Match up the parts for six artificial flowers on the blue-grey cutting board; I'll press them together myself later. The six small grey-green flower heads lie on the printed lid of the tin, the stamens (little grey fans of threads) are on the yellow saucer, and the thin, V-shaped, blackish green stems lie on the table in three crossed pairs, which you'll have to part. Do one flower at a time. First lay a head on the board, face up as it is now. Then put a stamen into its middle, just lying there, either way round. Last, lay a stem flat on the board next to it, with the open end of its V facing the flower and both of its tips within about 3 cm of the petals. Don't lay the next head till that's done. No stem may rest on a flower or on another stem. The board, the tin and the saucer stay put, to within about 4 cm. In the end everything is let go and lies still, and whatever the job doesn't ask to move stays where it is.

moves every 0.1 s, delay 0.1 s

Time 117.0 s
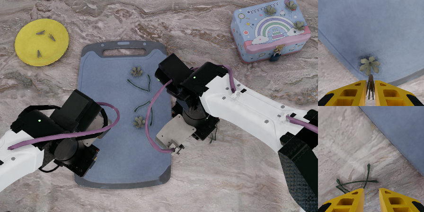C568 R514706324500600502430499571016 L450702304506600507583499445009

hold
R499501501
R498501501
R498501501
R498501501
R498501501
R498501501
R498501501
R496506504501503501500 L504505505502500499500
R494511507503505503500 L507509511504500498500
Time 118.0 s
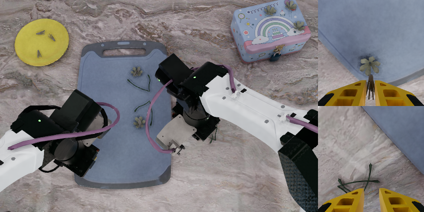C568 R514706323501600501430500571016 L450702304506600507583499445009

R495517506502510502500 L506515510503500499500
R497523504502514502500 L503519508500500500500
R499522501501512501500 L501516504
R501522499500510500500 L499513501
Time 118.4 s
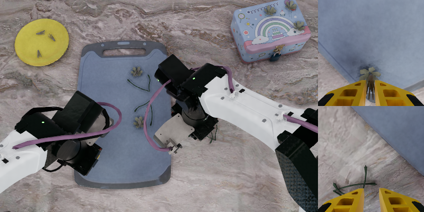C568 R514708324500600502434498575016 L451706305507599509583499445009

R500519501500508500500 L499510500498500501500
R500519500500507500500 L499510498498500502500
R501518500500505500500 L499508499498500502500
R501517500500504500500 L499507499
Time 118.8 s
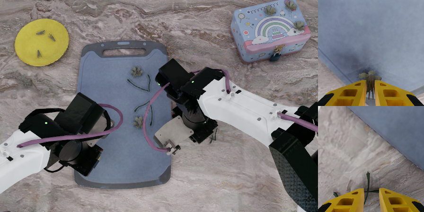C568 R514712323501600501438499578016 L451708305507599509583499445009

R500516501501503501500 L499506500
R500517501501503501500 L499506499
R501517500500503500500 L498506499
R501517500500503500500 L498505499
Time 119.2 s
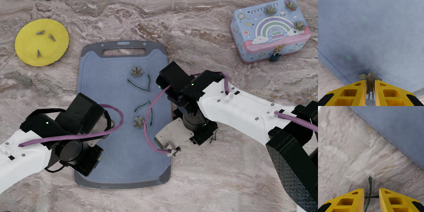C568 R514714323501600501438500579016 L451708305507599508583499445009

R501514500500503500500 L499503500
R501512500500503500500
R500510501500503500500
R500510501501503500500
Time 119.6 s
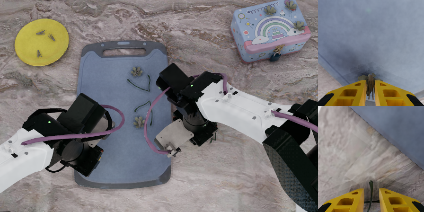C568 R515715323501600500438500579016 L451709305506600507583499445009

R500510501501503501500
R500509501501503501500
R500507501
R501507500
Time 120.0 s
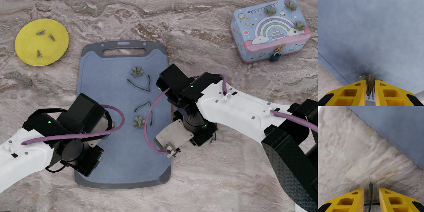C568 R515716323501600501439500579016 L451709305506600507583499445009

R501507500
R501507499
R501507499
R501507499
R501507499
R501507499
R501507499
R501507499
R501507499 L500500500499500500514
R501507499 L500500500500500500510
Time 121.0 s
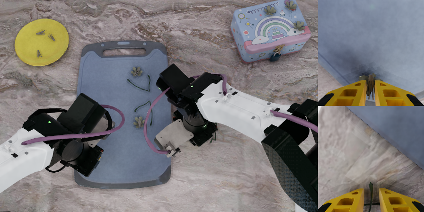C568 R515716323501600501440500580016 L451709305506600507583499445011

R501507499 L500492499500500500505
R501507499 L500484499
R501507499500501500495 L495470501500497499500
R501507499500501500495 L492456504501494499500
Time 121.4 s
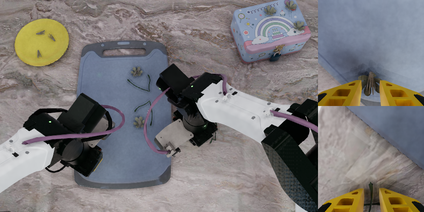C568 R515716323501600501440500580015 L450709305505600506583499445019

R501507500500501500494 L493457505502494498500
R501507500500501500495 L482463507501492499500
R501507500500501500495 L471470508499491501500
R500505501500501500495 L467472510498491501500
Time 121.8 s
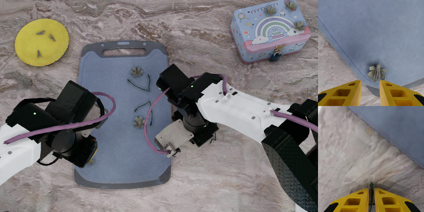C568 R515716323501600501440500580005 L448699309506599510587499452019

R500505501 L467473514500494500500
R500505501 L467476516500496499500
R500505501 L467480516500497499500
R500505501501501500506 L468481517500497499500
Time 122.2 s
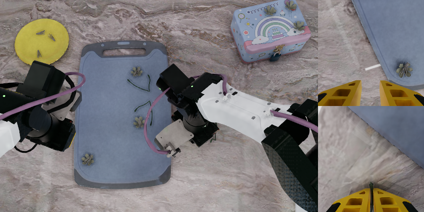C568 R515716323501600500440500580003 L436694315504599511594501465019

R500505501 L470484518499497499500
R501505500 L472486517499498498500
R501499500 L471486518499497498500
R501494499 L470486519499497497500
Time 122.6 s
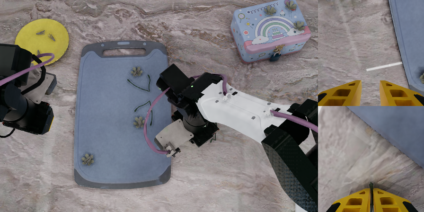C568 R515716323501600500440500580003 L424690322501599513597502474019

R501492500 L478487515499499497500
R500478501 L484489511500500497500
R500467500 L491490507500502497500
R500464500 L494490505499502497500
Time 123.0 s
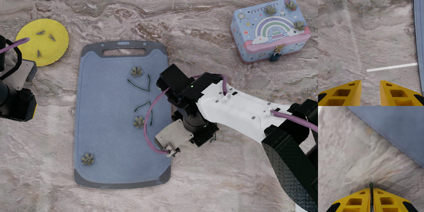C568 R515716323501600500441501580003 L415688328501599513598502480019

R500459500 L498491503499502497500
R501457499 L501493501499503497500
R502455499 L503494499499503497500
R502456499 L503494499499503497500
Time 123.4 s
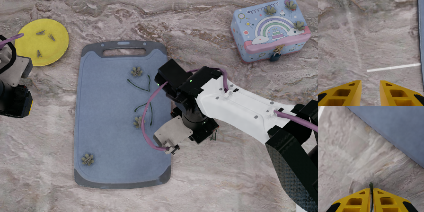C568 R514711323502600499441502580003 L414688329500599513598502481019

R502460498 L503493499499503497500
R503466497 L503493499499503497500
R503467497 L502494499500502498500
R502467498 L501497498
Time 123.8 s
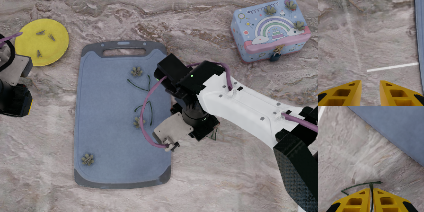C568 R514707323502600499441502580003 L414687330502599513598501480019

R501464499502500502500 L501499498
R501463500503500502500
R501465499503500502500
R502469498503500502500
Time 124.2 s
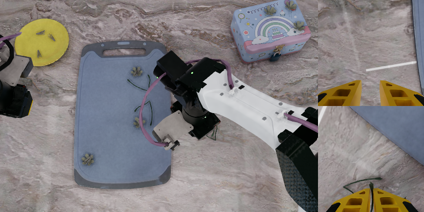C568 R514705323503600499441503581003 L415687329503599512598499479019

R502472498502500502500
R501473498502500502500
R501473499503500502500
R501474499503500502500
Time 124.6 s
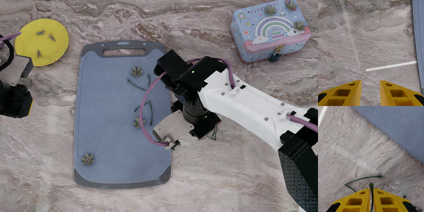C568 R515703323503600498441503581003 L415687329503599512598499479019

R501477499503500502500
R501485499
R501495498
R501501498
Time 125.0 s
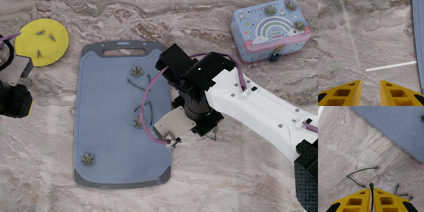C568 R515697323500600502441499581003 L415687329503599512598499479019

R501503499
R500502500
R499502500
R499502500
R499502500
R499502500
R499502500
R499502500
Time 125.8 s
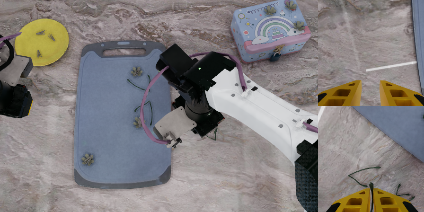C568 R515696323501600501441499581003 L415686329503599512598499479019

R500502500
R500502500
R493502499499502501500 L495500500500498500500
R486502497499504501500 L491500499500496500500
R473502495499510501500 L483500498500493500500
R461503492499515502500 L478500497500491500500
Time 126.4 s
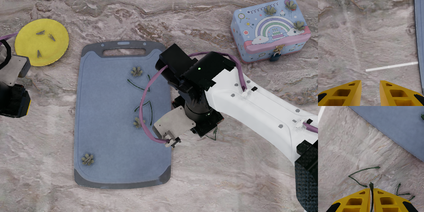C568 R514696323500600502444499583003 L413686329503599513598500481019

R455505489497519502500 L479501498500492500500
R455506487496522501500 L484501498500494500500
R466505490496519501500 L491501499500496500500
R466506489496520501500 L496501499
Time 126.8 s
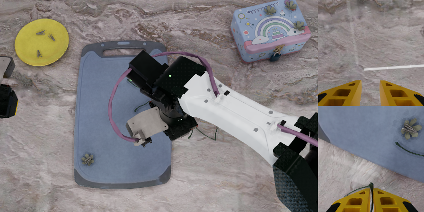C568 R500696321498600503457496590003 L406686328502599513599500490019

R465506487495521501500 L498501500
R468506488495518501500
R464507486495518502500
R463507485495520502500
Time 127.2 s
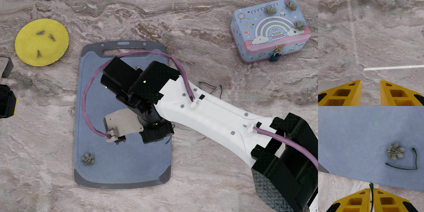C568 R489696320496600504474495596003 L406686328502599513600500490019

R467506487495517502500
R464507486495518502500
R463508485495519501500
R467508487495517501500
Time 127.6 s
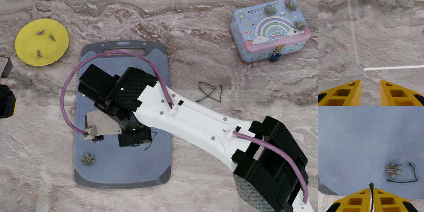C568 R479695317494600505490495599003 L406686328502599513600500491019

R466511485495518501500
R468512486495518500500
R469512488496517500500
R474516488496515500500
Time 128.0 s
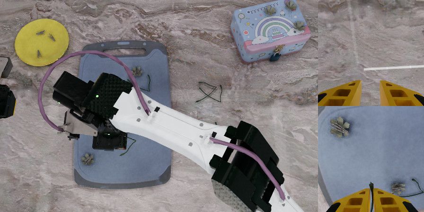C568 R467696315491599505507495600003 L406686328502599513600500491019

R481519489496513499500
R485520491497512499500
R486519494498510499500
R487518494498508499500
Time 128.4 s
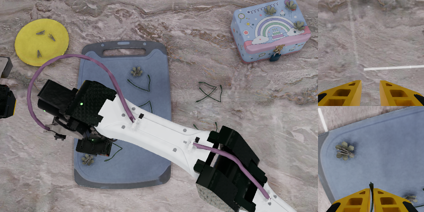C568 R461698313491599505520497598003 L406686328502599513600500491019

R488514495498505500500
R492515495498504499500
R494517496498504499500
R494519496499504499500
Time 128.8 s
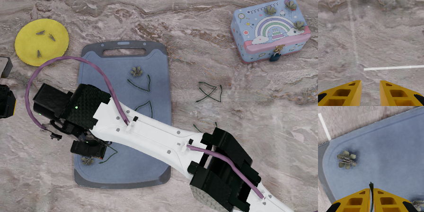C568 R459700312491599505527498596003 L406686328502599513600500491019

R493520496499504500500
R493519496
R494519496
R494518497
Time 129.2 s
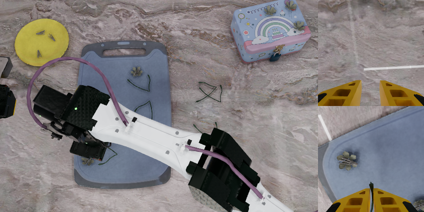C568 R459701312491600504530499595003 L406686328502599513600500491019

R494518497
R494518497
R493517497
R494514498
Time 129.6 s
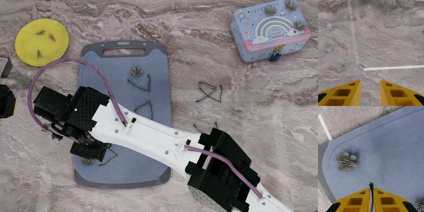C568 R459702311491600504531499595003 L406686328502599513600500491019

R496511499
R498506500
hold
hold
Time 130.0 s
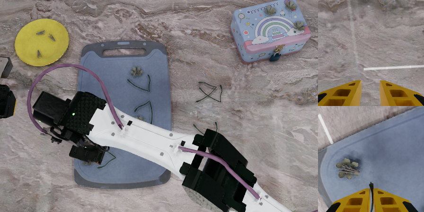C568 R457706311492600504530499595003 L406686328502599513600500491019

hold
hold
R492504505502503504500 L502501508499502500500
R483508509504506509500 L503503516499503500500
R487514507503508507500 L505505530498505500500
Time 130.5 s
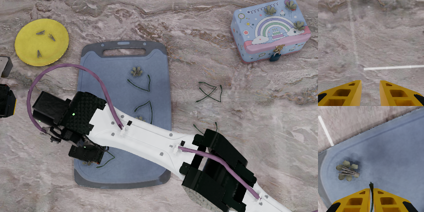C568 R456706311490599505532499595003 L405687329502599512600499491019

R494516504502509504500 L506506538498507500500
R498510503501508503500 L507505537499507501500
R499506502501506502500 L508505536499508501500
R499503502501503501500 L508505538499509501500
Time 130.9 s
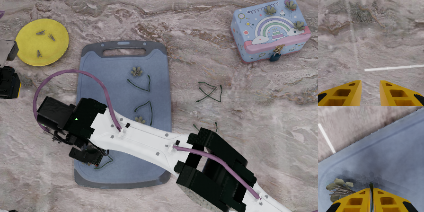C568 R456713312488599505539500592003 L406689341503600510599499488019

R498500502 L507506542498509501500
R499500502 L508508540497510501500
L509509535495510501500
L510509533494511501500
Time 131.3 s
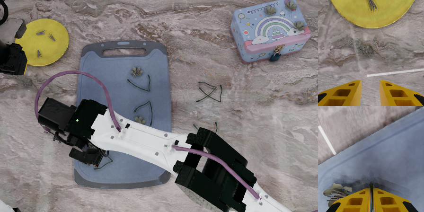C568 R455714312487599506540500592003 L407691357503599511599499483019

L510510532494511502500
L510513531493511502500
L509514528492511502500
L509522524492512502500
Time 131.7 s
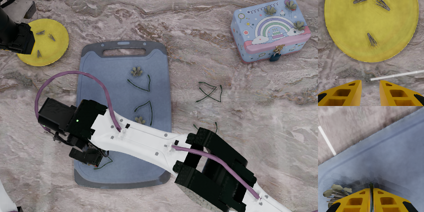C568 R455714312487599506540500592003 L409694372503599511597499477019

L508530518491512502500
R501499501501500499514 L508533504490511502500
R501498501501500499512 L507532496491510502500
R502489500501500500506 L506521489493508502500
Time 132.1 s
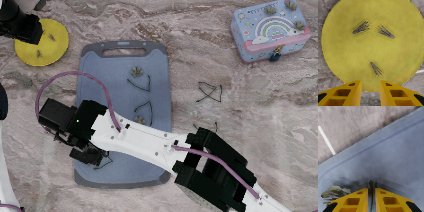C568 R455714312488599507541499591011 L409702381503600507595499470019

R501481497 L505511491495507501500
R506467499499503501500 L505509492496506501500
R510453502499506501500 L505507493497505501500
R512444503500508502500 L505507493497505501500
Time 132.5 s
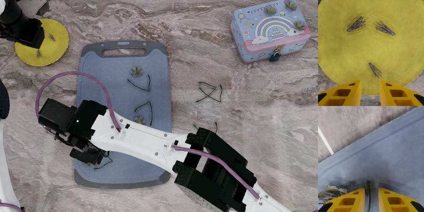C568 R456714312489599507542498591014 L409704380503600505595499468019

R520437510501509504530 L505507494497505501500
R527436515502510505530 L505504497498504501500
R535440520502511504515 L504501498499503501500
R544455525501512502500 L502501498
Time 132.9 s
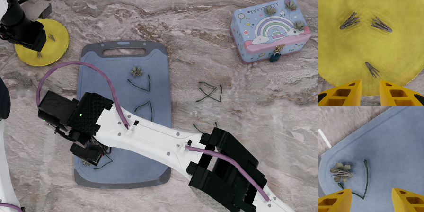C568 R459703313487599508547499588044 L411705379502600502594499465019

R548469526500512501500 L500501498
R550477525500511500500
R533478519501508502500
R528475520502507504500
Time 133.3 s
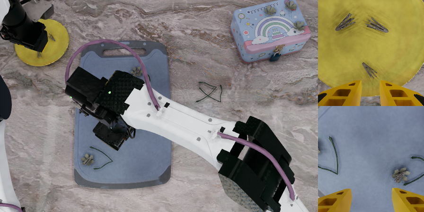C568 R474698319491599508557499582044 L411706379502600502593499464019

R528473522503507505500
R535472525503508505500
R526473523504507506500
R526473523504506506500
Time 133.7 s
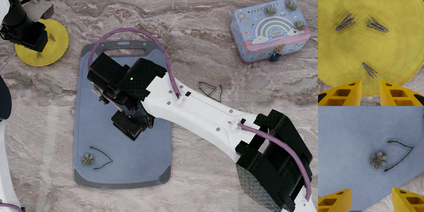C568 R484696324492599508564499577044 L411706379502600502593499464019

R527474523505506506500
R534474525504506506500
R527476522504505506500
R526475523505505506500
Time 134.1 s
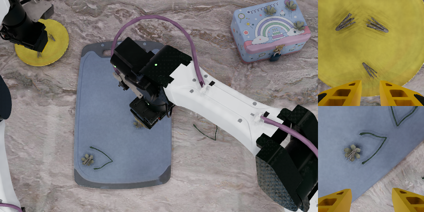C568 R494694330492599510571499570044 L411706379502600502593499464019

R526475521504504506500
R533475523504505505500
R526476520504504505500
R527476519504504505500
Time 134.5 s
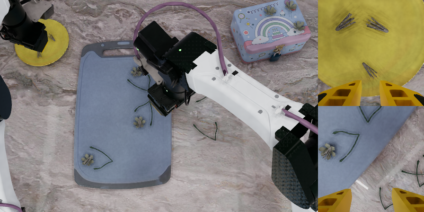C568 R504692336492599512576498564044 L411706379502600502593499464019

R528476519504503505500
R534476521504504505500
R527477518504504505500
R528476518504504505500
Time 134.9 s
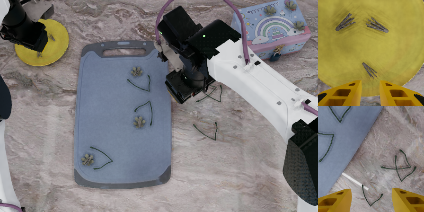C568 R513690342493599514581498558044 L411706379502600502593499464019

R528476518504503505500
R534475520504504505500
R527476516503503505500
R527474516504503505500
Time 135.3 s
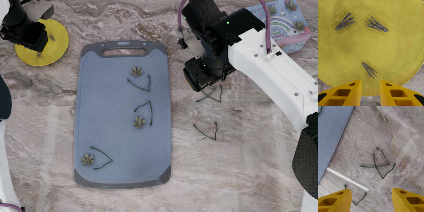C568 R523689348494599516585497552044 L411706379502600502593499464019

R527473516504503505500
R532471520504505505500
R526470517504504505500
R526470518504503505500
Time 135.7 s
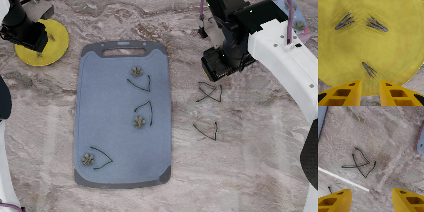C568 R533687354495598517589497545044 L411706379502600502593499464019

R527475517503503505500
R533477519502504505500
R527481514502503504500
R526486515501503504500
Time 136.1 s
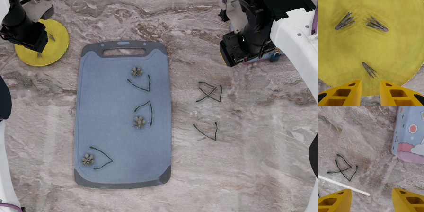C568 R543683360494597522593497538044 L411706379502600502593499464019

R526492515500503503500
R532492520500504504500
R527494517499503503500
R528495516499503503500
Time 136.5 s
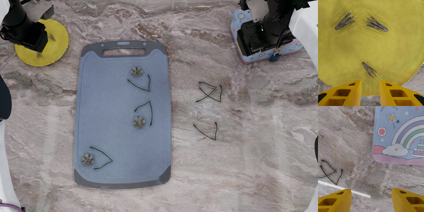C568 R553682365496597524595497531044 L411706379502600502593499464019

R527495516499503503500
R532495519500504504500
R527495515500503504500
R528497515500504503500
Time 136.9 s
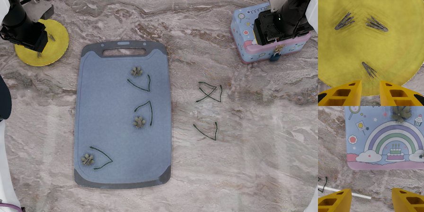C568 R562682371497597525597497524044 L411706379502600502593499464019

R528497517500503503500
R532497521500504504500
R527497515499503504500
R524502511499503504500
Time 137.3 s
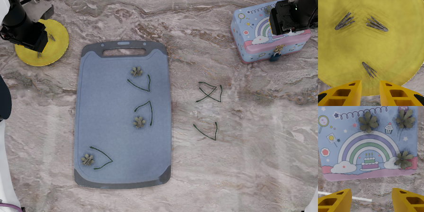C568 R572682377499596526599497517044 L411706379502600502593499464019

R517504509499502503500
R515506510499502504500
R516506511500502504500
R516504510500502504500
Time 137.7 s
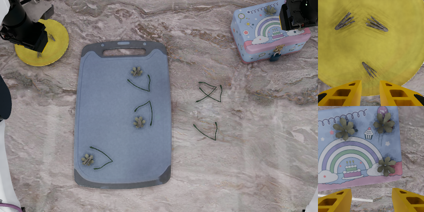C568 R578685380500597525599497512044 L411706379502600502593499464019

R511500508501501503500
R506499507501500503500
R503501505501500503500
R504503506501501503500
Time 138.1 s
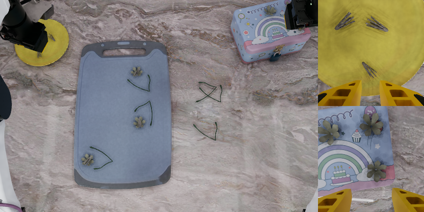C568 R581687381500597525599497510044 L411706379502600502593499464019

R504505507502501503500
R505507508502502503500
R505508508502502503500
R505508507501502503500
R505507506501501503500
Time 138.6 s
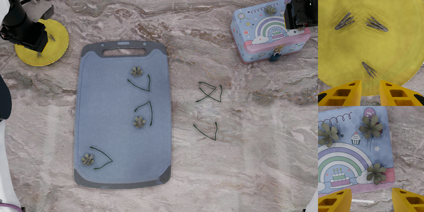C568 R581688382500597526600497509044 L411706379502600502593499464019

R505506505501501503500
R505504505501501503500
R505504504501501503500
R505504504501501503500
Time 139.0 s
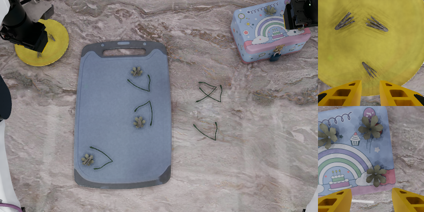C568 R581689382500597525600497509044 L411706379502600502593499464019

R504503504501501503500
R501502503
R498501502
R497498502
